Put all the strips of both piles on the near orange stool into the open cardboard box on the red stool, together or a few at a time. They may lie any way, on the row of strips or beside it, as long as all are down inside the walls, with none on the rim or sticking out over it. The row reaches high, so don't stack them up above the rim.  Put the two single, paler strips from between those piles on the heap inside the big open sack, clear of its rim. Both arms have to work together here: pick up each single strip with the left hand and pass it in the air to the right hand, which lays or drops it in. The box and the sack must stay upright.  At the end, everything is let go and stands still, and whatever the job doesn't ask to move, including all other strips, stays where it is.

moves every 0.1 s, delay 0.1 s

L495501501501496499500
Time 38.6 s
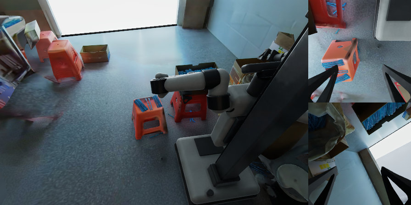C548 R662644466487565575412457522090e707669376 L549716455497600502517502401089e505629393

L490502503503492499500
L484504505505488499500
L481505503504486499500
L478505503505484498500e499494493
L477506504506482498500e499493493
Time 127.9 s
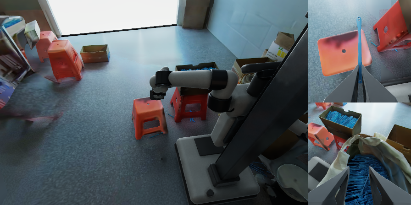C548 R699667460450561562579502562040e697683365 L503729473502582557600499498006e510620394

R468485512502486501500 L521472500504514498500
R467485511502487500500 L519472500504514498500
R465487511502486500500e513486512 L520471498503514498500
R464489511502485500500e514484512 L521469497503515498500
R473492510501489500500 L519473498504513498500
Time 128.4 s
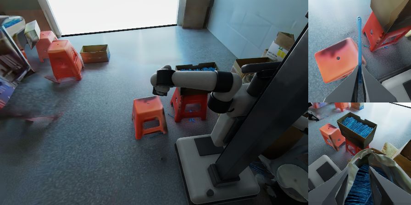C548 R683660466436558550563502578040e702679372 L513715472516579559597499476006e512612386

R473494509501490500500 L519474498504513499500
R470493510501488500500 L524473497503515498500
R473495508501490500500 L522474500503513498500
R473496507501490499500 L523476500503513498500
R470497507501489499500e509486511 L528478498502515497500e500497486
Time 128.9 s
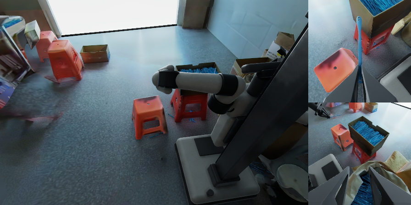C548 R670658470427556538548502588040e706675379 L522703471529575559590500456006e513607378

R473499506501490499500e509485509 L525481499502513497500e499499489
R476500506500491499500 L525482502502513497500
R475500507500491500500 L531484499501515497500
R475498506501491500500 L532482502502514497500
R475496506502491499500 L533482504502514497500
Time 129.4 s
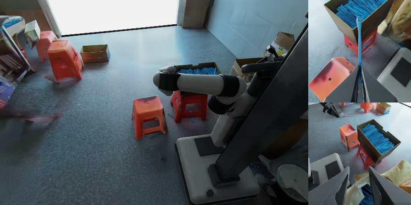C548 R658658473422556526533502594040e710669386 L534695470543573553579498438006e514606374

R472498506501490499500 L536482505502515496500
R472498505501490499500 L538481506503515496500
R473498506501490500500 L537482505503515496500
R472498506501490500500 L538482504502516496500
R474498506501491500500 L537483504502516497500
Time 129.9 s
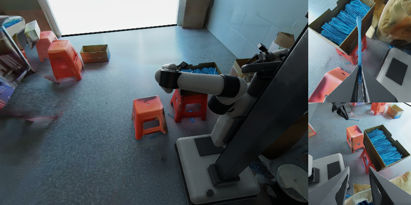C548 R645658476418556513517502598040e712662394 L549688473557569545565497424006e515604377

R474496506501491500500e504474517 L538483504503516497500
R473497507500491500500e502471519 L539482503502516496500
R475500506500491499500 L537483502502515496500
R475503506499491499500 L537483502502515496500e499503514
R473500507500491500500 L538484501502516496500e499503516
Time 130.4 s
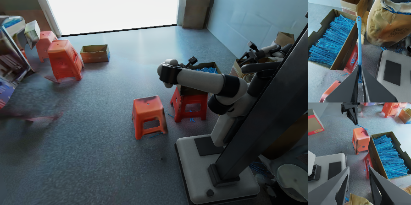C548 R632657479418557500501502600040e713650403 L565680476569564534546498411006e515603383

R474498506501491500500 L535488500501515497500
R472500505501492500500 L533491498500515497500
R470501506500492501500 L535485502501516496500
R479502503500495500500 L522488502501511498500
R481503501500497500500 L518492500501509498500
